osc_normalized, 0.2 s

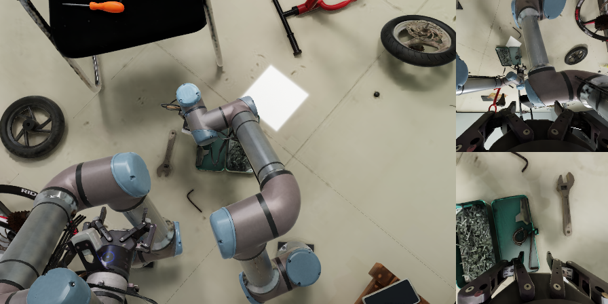R 500 99 71, 0 0 -100, 21 98 0, 55. L 130 166 623, 80 10 -59, -5 99 11, 87. Camera 113 -105 1439, 20 6 -98, 8 -100 -4

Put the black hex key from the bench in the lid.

[-0.420, 0.070, -0.051, 0.000, 0.001, 0.263, -0.26, 0.000, 0.000, 0.000, 0.000, 0.000, 0.000, -1.00]
